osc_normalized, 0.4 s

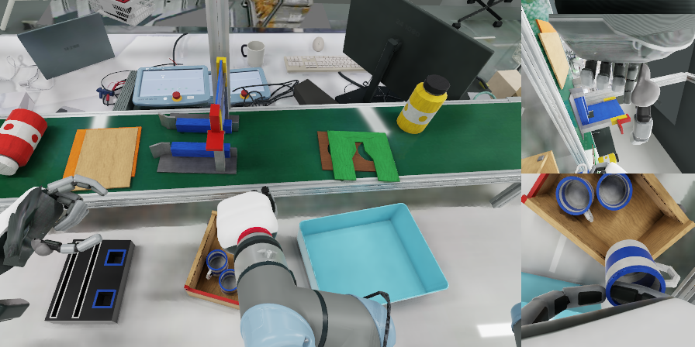R 457 -4 188, 8 -11 -99, 89 45 2, 3, tips -25 110 199, -22 129 203, -33 93 138, -54 91 136, -77 93 132. L 434 275 320, 3 -100 0, 96 3 26, 69, tips 5 84 205, 6 173 204, 21 107 130, 41 110 127, 63 116 119. Camera 182 11 825, 56 -6 -83, -4 -100 5

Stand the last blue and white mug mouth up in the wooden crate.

[0.014, 0.043, -0.164, -0.045, -0.008, 0.019, 1.00, 0.000, 0.000, 0.000, 0.000, 0.000, 0.000, 0.000, 0.000, 0.000, 0.000, 0.000, 0.000, 0.000, 0.000, 0.000, 0.000, 0.000, 0.000, 0.000, 0.000, 0.000, -0.42, 0.000, 0.000, 0.000, 0.000, 0.000, 0.000, 0.000, 0.000, 0.000, 0.000, 0.000, 0.000, 0.000, 0.000, 0.000]
